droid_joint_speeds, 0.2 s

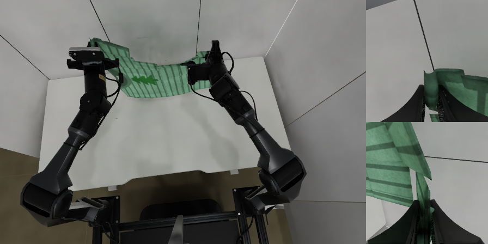R joints 28 95 -97 -39 43 -46, 475 -149 389, 87 2 -49, 49 2 87, 9. L joints -25 89 -85 84 35 -71, 486 229 449, 98 17 -10, 14 -96 -24, 12. Camera 19 -30 983, 34 -2 -94, -6 -100 0

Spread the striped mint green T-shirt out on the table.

[0.01, -0.01, 0.01, -0.01, 0.01, 0.01, 1.00, -0.01, -0.01, -0.01, -0.02, 0.01, 0.03, 1.00]
